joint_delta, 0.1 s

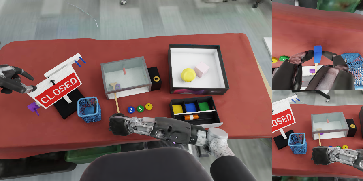R joints -48 -18 62 -90 86 -27 38, 325 28 24, 47 12 -87, -11 99 7, 17, tips 19 18 141, 20 61 144, 4 36 88, -12 31 84, -31 31 83. L joints -73 77 -66 -80 46 40 -31, 438 285 266, 14 -64 -75, 92 37 -14, 32, tips 14 16 141, 13 72 146, 15 37 84, 30 31 80, 47 27 75. Camera 98 -6 766, 46 -7 -89, -16 -99 -1

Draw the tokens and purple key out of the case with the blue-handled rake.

R517490509468503509518483t500500500i500500500 L500500500500500500500503t500500500i500499500
